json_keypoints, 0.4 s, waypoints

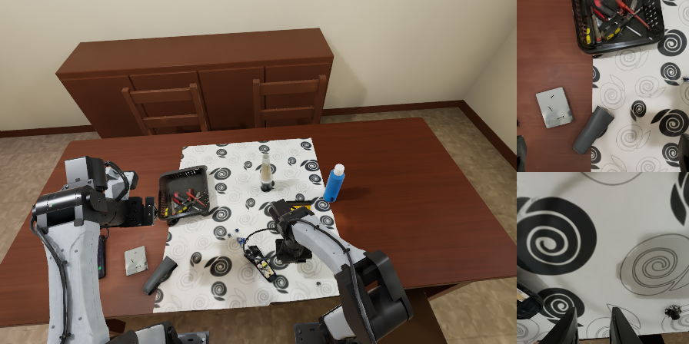R 208 -141 67, -5 -1 -100, -4 -100 2, 22. L 275 274 309, 45 1 -90, 1 -100 0, 97. Camera -66 -39 876, 62 -2 -78, -7 -100 -3
{"right": {"points": [214.1, -139.0, 187.0, 209.0, -119.7, 66.8, 207.5, -161.8, 67.5]}, "left": {"points": [221.6, 272.9, 416.0, 275.7, 215.1, 308.5, 274.5, 332.2, 308.7]}}

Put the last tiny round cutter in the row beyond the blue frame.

{"right": {"points": [150.8, -223.4, 170.5, 148.7, -202.2, 50.5, 149.1, -245.3, 50.6]}, "left": {"points": [221.5, 272.8, 416.1, 275.6, 214.5, 308.6, 274.4, 332.6, 308.8]}}
